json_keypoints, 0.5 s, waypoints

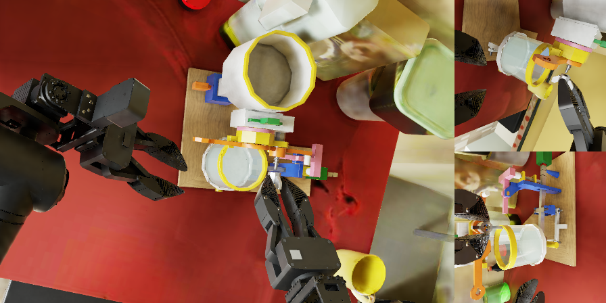R 431 1 203, 72 17 -67, -21 98 1, 18. L 399 118 108, -13 -93 -35, -92 -2 39, 35. Camera 366 336 868, 12 -35 -93, 28 -89 37
{"right": {"points": [344.8, -18.7, 283.5, 435.4, -17.3, 202.6, 427.4, 19.6, 203.1]}, "left": {"points": [414.1, 229.2, 150.0, 373.6, 117.2, 119.0, 424.0, 118.4, 97.4]}}

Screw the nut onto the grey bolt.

{"right": {"points": [344.3, -27.0, 278.5, 434.2, -13.0, 199.5, 429.0, 6.3, 199.7]}, "left": {"points": [414.2, 229.2, 149.9, 373.7, 117.1, 118.9, 424.3, 118.4, 97.2]}}
